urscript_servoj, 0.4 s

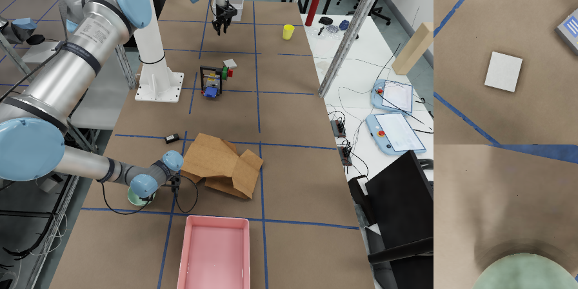R joints 28 -128 102 -47 136 47, 59 -726 41, -56 -10 -82, 17 -98 0, 42. L joints -39 -102 -128 -80 -116 -11, 356 312 196, 0 0 -100, -78 -63 0, 45. Camera 413 -1115 1010, -4 57 -82, 100 6 0
servoj([0.4823, -2.2353, 1.7823, -0.8210, 2.3801, 0.8160]) # right
rq_move(134) # right
servoj([-0.6722, -1.7755, -2.2403, -1.3935, -2.0168, -0.1880]) # left
rq_move(124) # left

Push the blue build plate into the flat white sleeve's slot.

servoj([0.5245, -2.2748, 1.8472, -0.8867, 2.3924, 0.7575]) # right
rq_move(135) # right
servoj([-0.6588, -1.7838, -2.2120, -1.4142, -2.0160, -0.2807]) # left
rq_move(25) # left
